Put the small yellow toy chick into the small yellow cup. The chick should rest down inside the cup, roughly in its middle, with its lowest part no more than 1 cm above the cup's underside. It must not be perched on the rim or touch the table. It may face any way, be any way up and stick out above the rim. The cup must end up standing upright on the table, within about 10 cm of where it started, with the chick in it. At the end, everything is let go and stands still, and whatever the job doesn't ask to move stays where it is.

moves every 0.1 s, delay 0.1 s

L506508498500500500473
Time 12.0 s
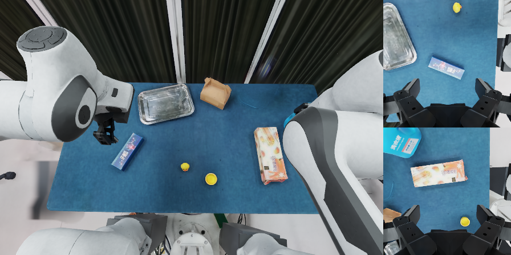C568 R570636293501600502492502400085e560554173 L444639304500600498492498400085e436553187

L512515496500500500473
L520524494500500500476
L523527494501500500485
L524528494501500500493
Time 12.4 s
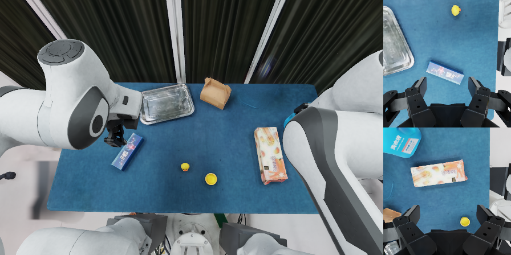C568 R570636293501600502492502400085e560554173 L451647302500600498492498400058e436553188

L524528494
L524526494
L524526494
L524526494
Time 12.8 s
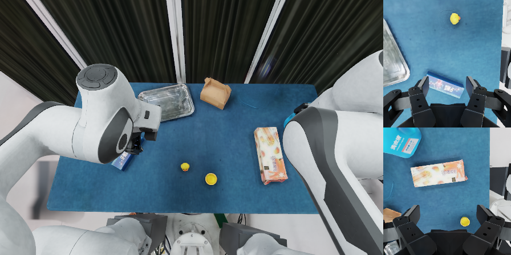C568 R570636293501600502492502400085e560554173 L460658299500600499492499400058e436551191

L524527494
L524527494
L525527493
L525526493
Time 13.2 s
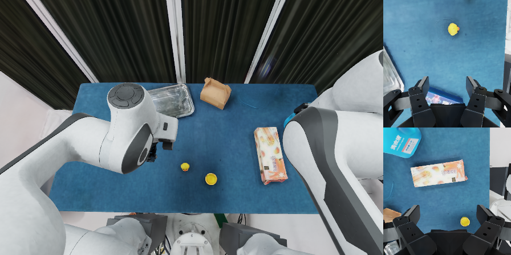C568 R570636293501600502492502400085e560554173 L470669296500600499492499400058e437549198

L525526494
L524527494
L524527494
L524527493
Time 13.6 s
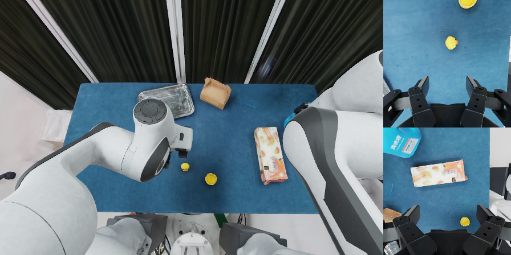C568 R570636293501600502492502400085e560554173 L480680293499600499492499400058e441547208

L523526493501499500500
L514516496
L512515498
L510514498
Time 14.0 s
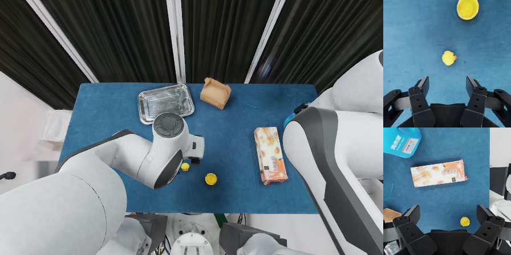C568 R570636293501600502492502400085e560554173 L486688291500600499492499400058e445546218

L513519497
L509512499
L505508501
L503508500
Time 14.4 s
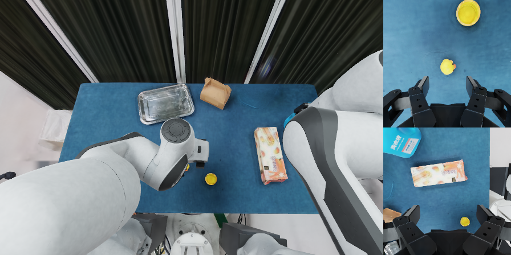C568 R570636293501600502492502400085e560554173 L490693290500600499492499400058e448546225

L504511499
L503510500
L502507501
L502507501
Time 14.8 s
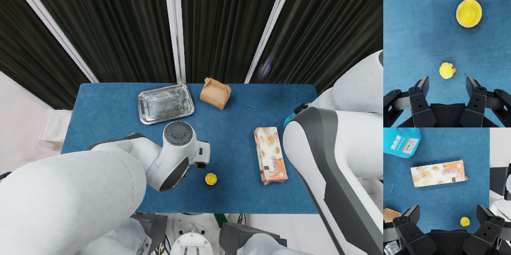C568 R570636293501600502492502400085e560554173 L491697289499600499492499400058e450546230

L503508501
L503507501
L502503501
hold
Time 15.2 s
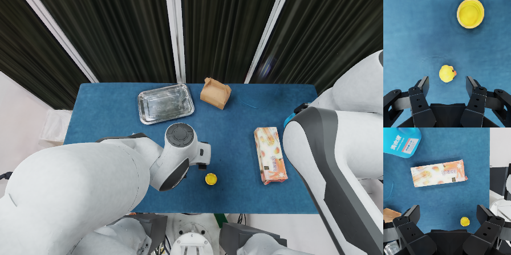C568 R570636293501600502492502400085e560554173 L492699289500600499492499400058e451547233

hold
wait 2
L499508500
L498515500
L499517500
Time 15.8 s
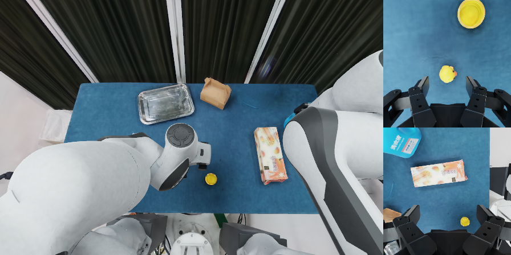C568 R570636293501600502492502400085e560554173 L492701289499600499492499400058e451548235

L500513501
L500509502
L500509501
L500510500
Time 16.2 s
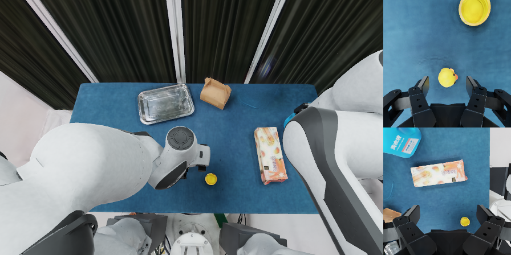C568 R570636293501600502492502400085e560554173 L491706289499600499492499400058e452549242

L501508501
L501505501
L501505500
L501506500
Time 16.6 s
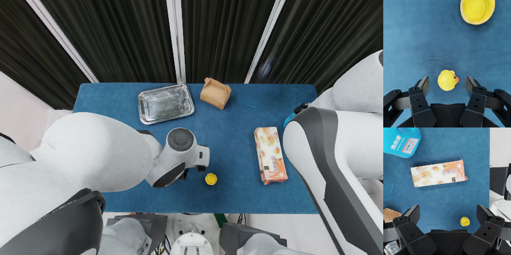C568 R570636293501600502492502400085e560554173 L491708289499600499493499400058e453550246

L501505500500500499460
L501503501500500499460
L500501501500500500460
L500501500500500500460
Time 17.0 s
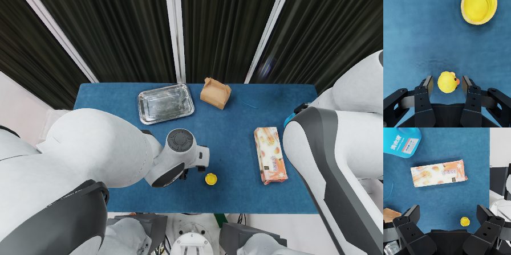C568 R570636293501600502492502400085e560554173 L492709289500600500493500400037e453551248

L500501500500500500463
L500501500500500500472
L500501500500500500477
L500501500500500500477
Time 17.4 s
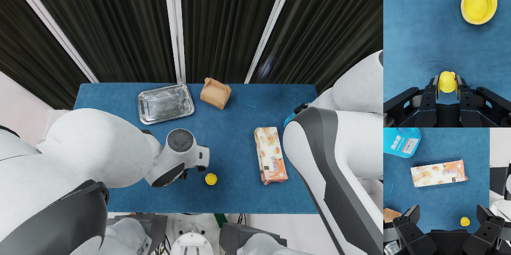C568 R570636293501600502492502400085e560554173 L492709289500600500493500400023e453550246

L500494500500500500477
L501487499
L504473497
L507465494
L515465490
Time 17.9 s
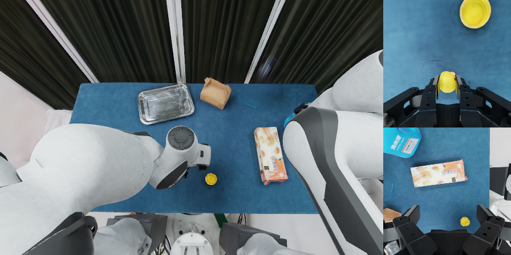C568 R570636293501600502492502400085e560554173 L493700289500600500493500400023e451548237

L520471488
L526480487
L528484487
L528490485
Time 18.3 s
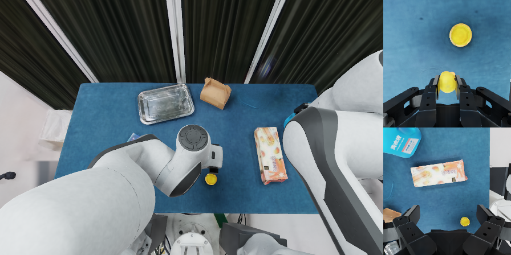C568 R570636293501600502492502400085e560554173 L503690284500600500492500400023e450546223

L525494486
L519497490
L516500493
L514503494
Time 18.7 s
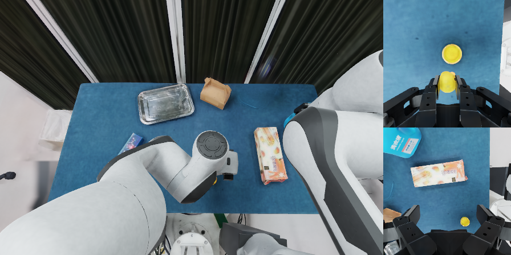C568 R570636293501600502492502400085e560554173 L512688279500600500493500400023e451546221

L512504494
L510503496
L508502497
L508502497
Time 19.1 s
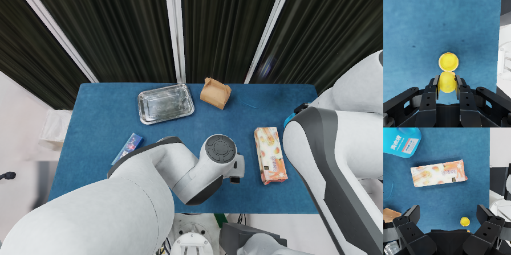C568 R570636293501600502492502400085e560554173 L516689278500600500493500400023e452547223

L507502497
L507502497
L507502497
L505502498
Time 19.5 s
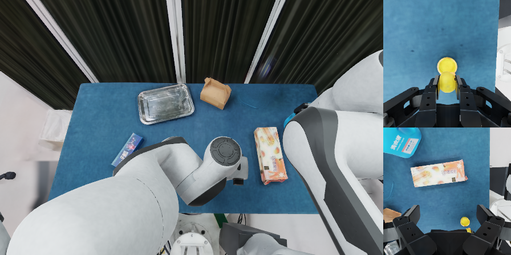C568 R570636293501600502492502400085e560554173 L518690276500600500493500400023e453547225

L502501499
hold
hold
L500513501
L499524502
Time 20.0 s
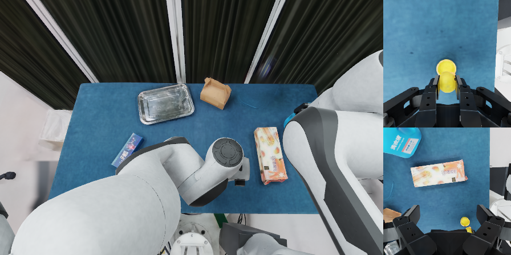C568 R570636293501600502492502400085e560554173 L519691276499600500492500400023e454547228

L499527502
L500520502
L501513502
L501513500
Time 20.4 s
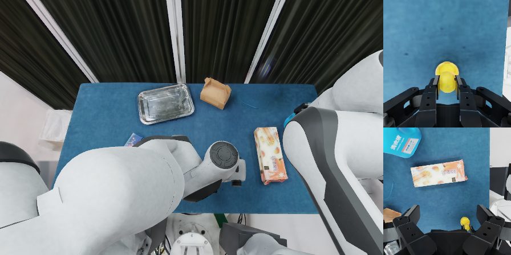C568 R570636293501600502492502400085e560554173 L518700277500600500492500400023e457549239

L501513501
L501509501
L501507500
L501507500
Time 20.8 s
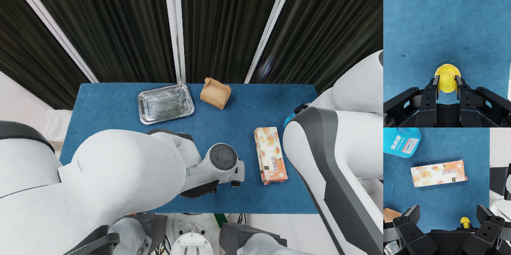C568 R570636293501600502492502400085e560554173 L518704277500600500493500400023e458551244

L500508500
L501508501
L501505500
L501502500
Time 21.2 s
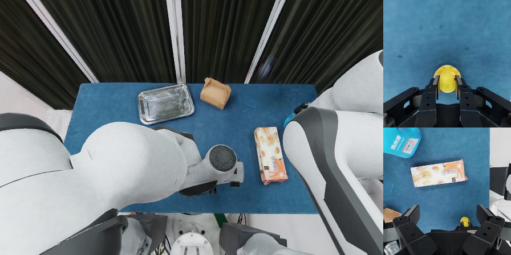C568 R570636293501600502492502400085e560554173 L518707277500600499493499400023e459552247

hold
hold
L500500500500500500535
L500500500500500500535
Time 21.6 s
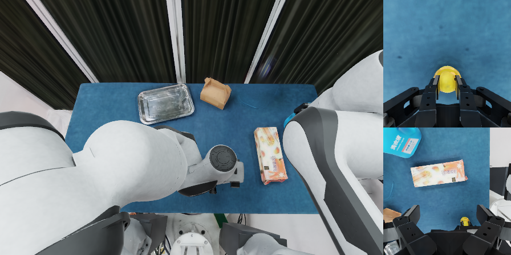C568 R570636293501600502492502400085e560554173 L519707277500600500493499400023e460552247

L500500500500500500535
L500500500500500500527
L500493500500500500518
L500486500500500500510
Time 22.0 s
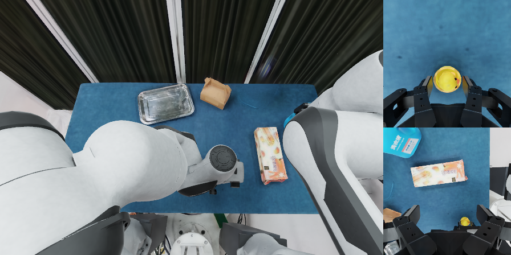C568 R570636293501600502492502400085e560554173 L519706277500600500493500400056e459551244

L499472500
L498464499
L498459498
L499459497
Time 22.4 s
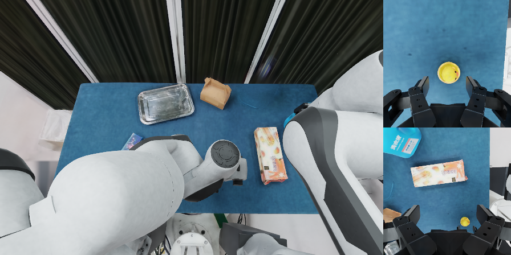C568 R570636293501600502492502400085e560554173 L519693277500600500493500400058e455548231

L499477498
L500493499
L499505500
L500503501
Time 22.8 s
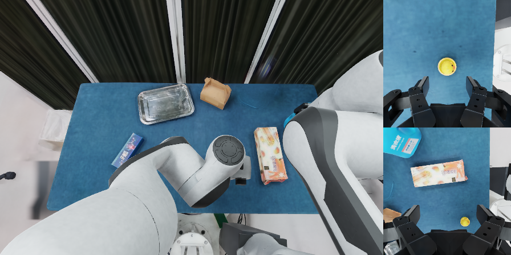C568 R570636293501600502492502400085e560554173 L519687277500600499493499400058e452546220

hold
hold
hold
hold
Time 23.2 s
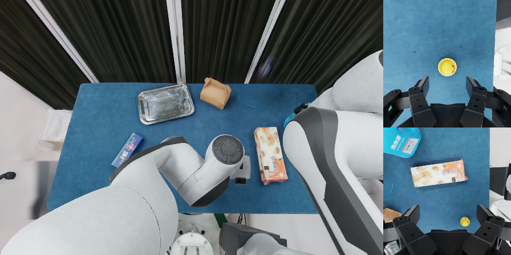C568 R570636293501600502492502400085e560554173 L519687277500600500493500400058e452546221

hold
hold
hold
hold
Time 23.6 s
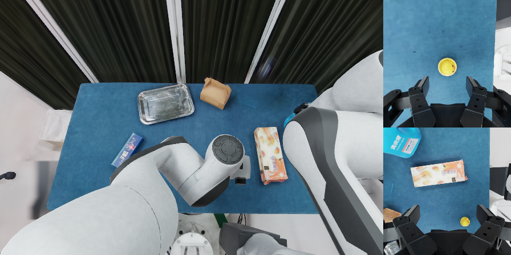C568 R570636293501600502492502400085e560554173 L519687277500600500493500400058e452546221

hold
hold
hold
hold
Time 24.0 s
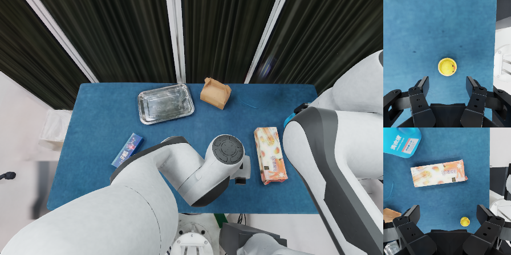C568 R570636293501600502492502400085e560554173 L519687277500600500493500400058e452546221

done
